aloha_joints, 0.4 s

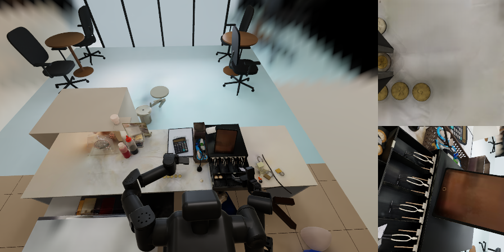R joints 21 -12 -27 -153 -1 70 41, 366 -321 162, 81 23 -55, 28 -96 1, 107. L joints -61 35 -80 -97 -18 60 -78, 462 152 27, 0 0 -100, -100 0 0, 25. Camera -89 47 1243, 64 -2 -77, -4 -100 0
[-1.063, 0.616, -1.396, -1.699, -0.314, 1.056, -1.364, 0.24, 0.370, -0.216, -0.473, -2.664, -0.018, 1.216, 0.713, 1.00]

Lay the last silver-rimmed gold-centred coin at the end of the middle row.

[-1.040, 0.623, -1.381, -1.655, -0.303, 1.019, -1.334, 0.36, 0.370, -0.216, -0.473, -2.664, -0.018, 1.216, 0.713, 1.00]
